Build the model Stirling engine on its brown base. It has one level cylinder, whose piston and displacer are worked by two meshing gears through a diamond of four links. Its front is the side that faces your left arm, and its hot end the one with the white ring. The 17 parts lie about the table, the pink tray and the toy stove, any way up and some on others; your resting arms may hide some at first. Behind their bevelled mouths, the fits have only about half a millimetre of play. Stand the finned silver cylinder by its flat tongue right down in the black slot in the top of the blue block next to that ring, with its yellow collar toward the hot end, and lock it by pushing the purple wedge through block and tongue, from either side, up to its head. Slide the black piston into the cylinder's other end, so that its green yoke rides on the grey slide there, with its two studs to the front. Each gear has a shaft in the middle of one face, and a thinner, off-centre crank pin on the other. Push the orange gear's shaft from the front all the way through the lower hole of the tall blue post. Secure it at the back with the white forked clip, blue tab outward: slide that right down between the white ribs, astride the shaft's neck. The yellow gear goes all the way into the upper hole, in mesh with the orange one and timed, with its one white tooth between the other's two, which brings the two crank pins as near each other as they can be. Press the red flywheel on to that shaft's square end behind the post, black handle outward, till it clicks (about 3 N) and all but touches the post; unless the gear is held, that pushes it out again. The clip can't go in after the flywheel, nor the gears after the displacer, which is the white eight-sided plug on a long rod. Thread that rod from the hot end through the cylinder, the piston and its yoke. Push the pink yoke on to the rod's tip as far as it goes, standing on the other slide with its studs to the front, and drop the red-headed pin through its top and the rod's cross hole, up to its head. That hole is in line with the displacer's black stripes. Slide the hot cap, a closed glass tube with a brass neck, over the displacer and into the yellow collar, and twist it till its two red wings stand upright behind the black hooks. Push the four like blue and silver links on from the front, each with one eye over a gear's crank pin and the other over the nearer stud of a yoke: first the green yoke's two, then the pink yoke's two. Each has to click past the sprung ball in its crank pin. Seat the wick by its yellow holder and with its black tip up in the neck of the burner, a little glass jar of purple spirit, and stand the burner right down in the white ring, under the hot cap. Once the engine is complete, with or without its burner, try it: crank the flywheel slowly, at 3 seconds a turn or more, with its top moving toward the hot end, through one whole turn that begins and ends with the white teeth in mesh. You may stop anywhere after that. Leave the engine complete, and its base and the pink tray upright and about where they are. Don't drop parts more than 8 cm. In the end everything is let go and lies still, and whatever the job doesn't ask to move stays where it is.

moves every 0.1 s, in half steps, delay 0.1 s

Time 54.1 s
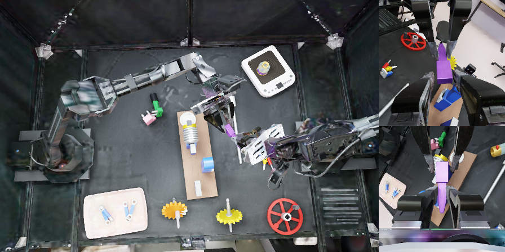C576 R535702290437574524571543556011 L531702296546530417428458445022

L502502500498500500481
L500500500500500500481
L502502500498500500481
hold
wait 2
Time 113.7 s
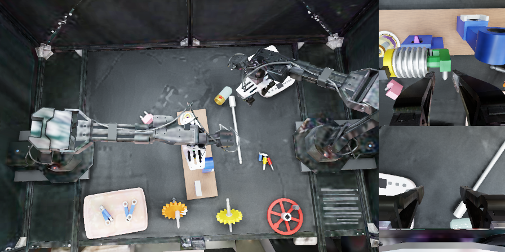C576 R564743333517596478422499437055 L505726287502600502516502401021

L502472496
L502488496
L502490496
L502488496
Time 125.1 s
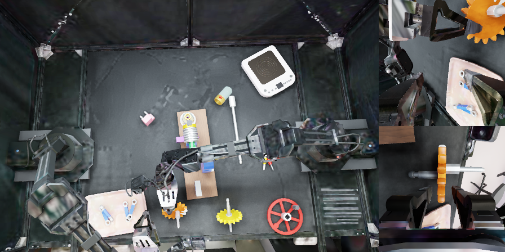C576 R486753237497577437512437423029 L472732233499560580519579441053

R500500500500500500471
R500500500500500500485
R500500500500500500491
R500502500500500500491
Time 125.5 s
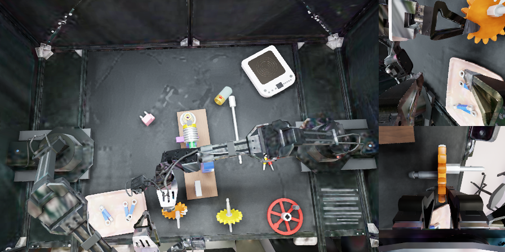C576 R486753237497577437512437423010 L472732233499560580519579441053

R500500502500502500491
hold
hold
hold
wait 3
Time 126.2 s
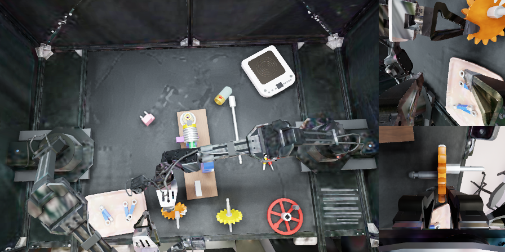C576 R486753237497577436512437423010 L472732233499560580519579441053

hold
hold
R500470502
R502442502
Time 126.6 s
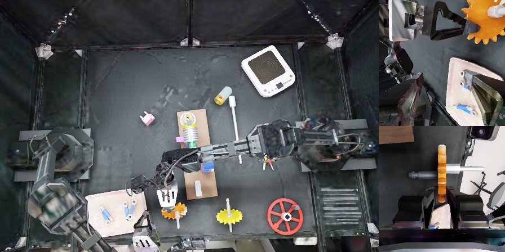C576 R486753237497577436511437423010 L472732233499560580519579441053

R497416510498502500491
R491394519492506499491
R488390527490510499491
R486418527492510501491
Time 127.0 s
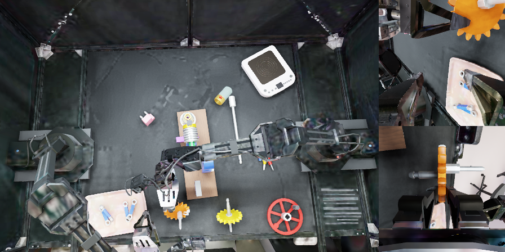C576 R488744238501577436507436423010 L472732233499560580519579441053

R490422535490512499491
R495416540488514493491
R499404548487518491491
R495422540490514497491
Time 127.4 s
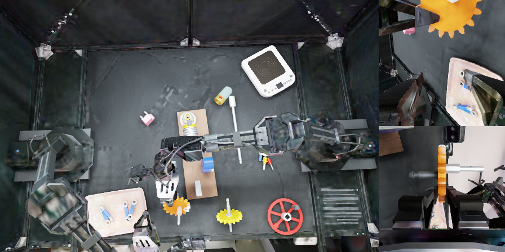C576 R489734243501574433497433426010 L472732233499560580519579441053

R499426542488514495491
R509424543485516489491
R515416551483518487491
R507438543488514493491
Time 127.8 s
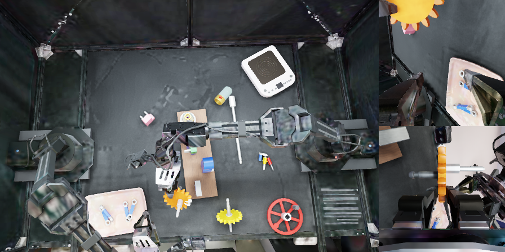C576 R490723250500570428486429431010 L472732233499560580519579441053

R511440543489512491491
R521438543485514487491
R527428550483516485491
R526426560483518483491
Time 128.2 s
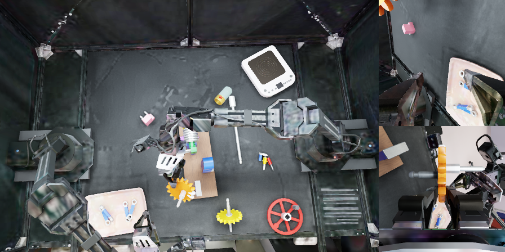C576 R493714257499565424474426438010 L472732233499560580519579441053

R528430562481520483491
R530434558481518483491
R534436556481518483491
R538438557479516483491
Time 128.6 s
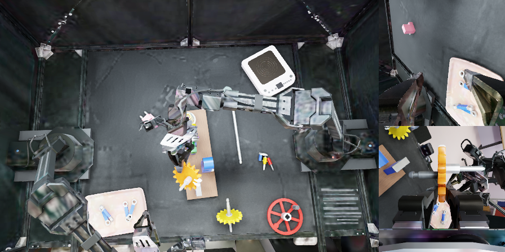C576 R499704267498558418458425449010 L472732233499560580519579441053

R536440555481516485491
R540446555479516483491
R544450555479516481491
R543454553479514483491
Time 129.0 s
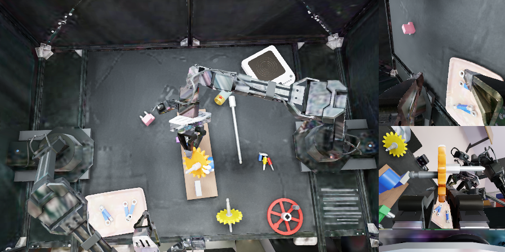C576 R506695276496549413445426461010 L472732233499560580519579441053

R547460553479514483491
R550464555475516482491
R545470549479514485491
R549484551477514482491
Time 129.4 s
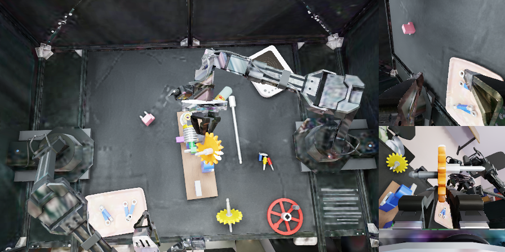C576 R514689284493539408433430475010 L472732233499560580519579441053

R555496550473516482491
R547500543477514484491
R544522535481512489491
R542544525481510489491
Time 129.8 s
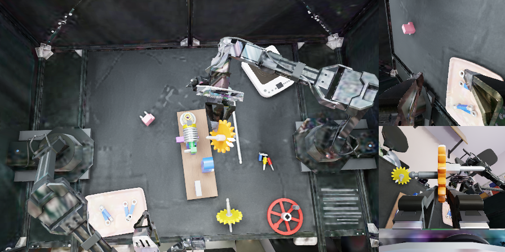C576 R524689292489529405424435489010 L472732233499560580519579441053

R545558523481510491491
R529538518486508495491
R523544510492504497491
R524558500
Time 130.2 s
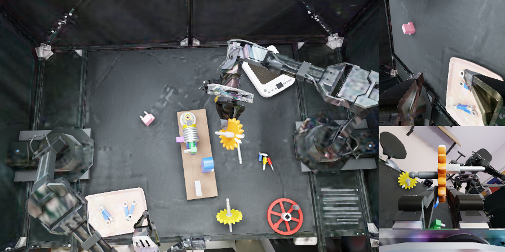C576 R531697294487522403421439497010 L472732233499560580519579441053

R528572498494500498491
R520554501494500498491
R508532507494502498491 L515498515488506507479
R499516508 L530494528473510514479
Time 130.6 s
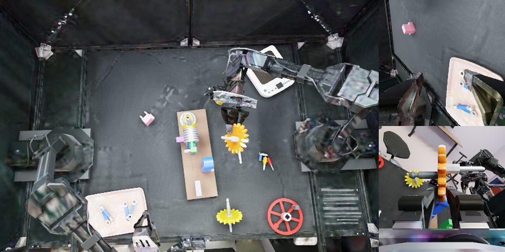C576 R535705293488521403421439497010 L473733233499561580518578441049

R497510508 L542486539461512515488
R495508508 L545478543457512513500
R495508508 L543476543457516511500
R498504506 L544474539457518509500
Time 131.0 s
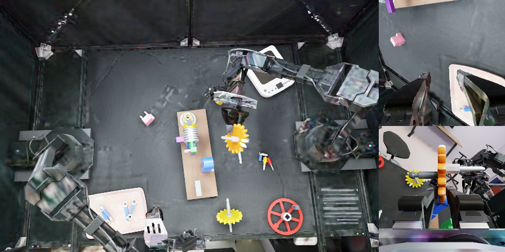C576 R535707293487520403420439498010 L480732239498576565505565424034

R498500504 L542472537458520503500
L544470539458520499500
L546466539458522493500
L547460541459524489500
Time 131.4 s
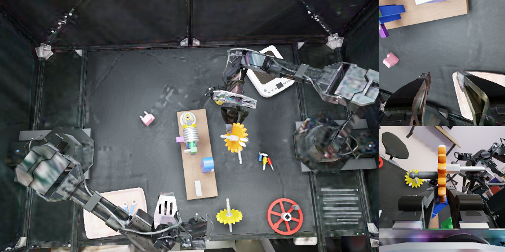C576 R535707294487519403420440499010 L487728247502589545493545411034

L545454541463526486500
L547452543465526482500
L547448545470526476500
L545446545472524472500
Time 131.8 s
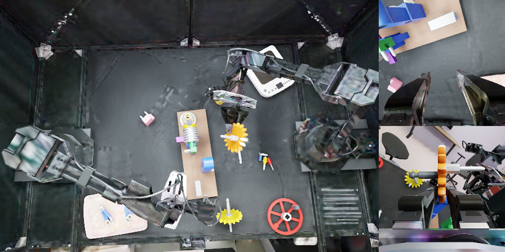C576 R535707294487519403420440499010 L496721255515596523481526405034

L532460530479516479500
L530458530483514477500
L532454532486518473500
L528456530487516477500
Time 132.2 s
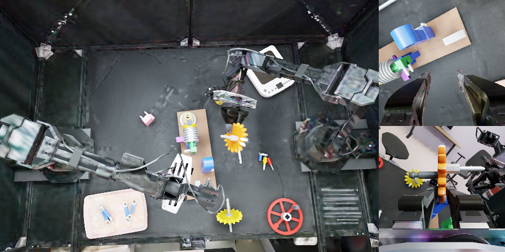C576 R535707294487519403420440499010 L502714261530595509473518405034

L530452538490514473500
L531450540492516469500
L530452538492512471500
L529450542496510472500
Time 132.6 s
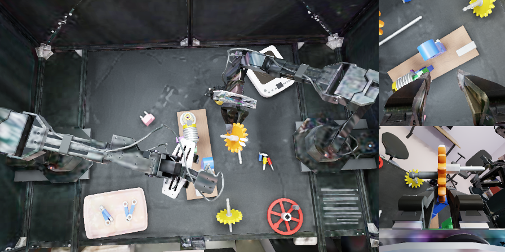C576 R535707294487519403420440499010 L508705269545589501467518407034

L529446544498510468500
L525450540498510470500
L527450546500508468500
L527454546502508470500
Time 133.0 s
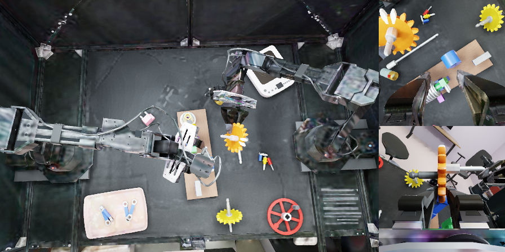C576 R535707294487519403420440499010 L512697277560580498465524409034

L527456544504506470500
L518470529501502480500
L521482519501502484500
L525492518503502486500
